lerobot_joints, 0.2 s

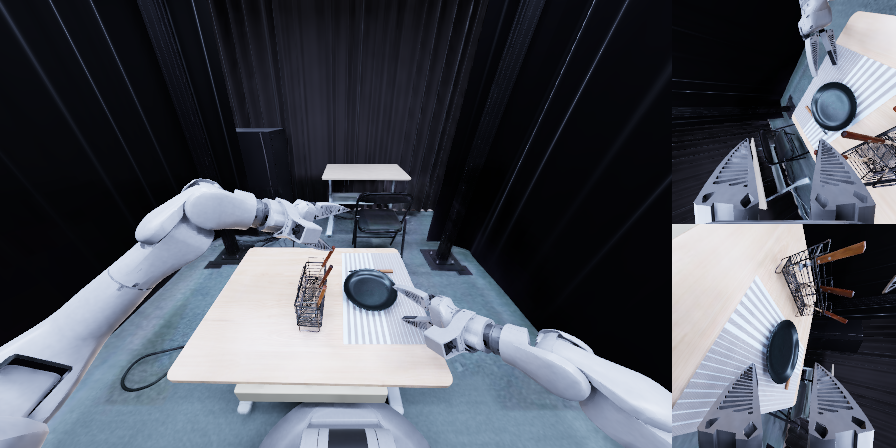R joints -98 -46 19 -134 -46 13 26, 437 -185 102, 73 47 -50, 42 27 87, 99. L joints 32 52 9 -138 20 3 -64, 524 25 329, 57 -65 -50, -33 37 -87, 119. Base. Camera 38 25 626, 87 0 -50, 0 -100 0
{"right_j1.pos": -97.7, "right_j2.pos": -46.2, "right_j3.pos": 19.2, "right_j4.pos": -134.1, "right_j5.pos": -46.1, "right_j6.pos": 13.0, "right_j7.pos": 26.1, "right_grip.pos": 83, "left_j1.pos": 32.5, "left_j2.pos": 51.5, "left_j3.pos": 9.0, "left_j4.pos": -138.3, "left_j5.pos": 20.1, "left_j6.pos": 2.9, "left_j7.pos": -64.2, "left_grip.pos": 99, "forward.pos": 0.0, "left.pos": 0.0, "turn_left.pos": 0.0}

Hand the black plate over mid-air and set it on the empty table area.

{"right_j1.pos": -96.6, "right_j2.pos": -46.5, "right_j3.pos": 17.5, "right_j4.pos": -132.7, "right_j5.pos": -46.9, "right_j6.pos": 13.0, "right_j7.pos": 25.4, "right_grip.pos": 48, "left_j1.pos": 32.5, "left_j2.pos": 51.5, "left_j3.pos": 9.0, "left_j4.pos": -138.3, "left_j5.pos": 20.1, "left_j6.pos": 2.9, "left_j7.pos": -64.2, "left_grip.pos": 99, "forward.pos": -0.2, "left.pos": 0.0, "turn_left.pos": 0.0}
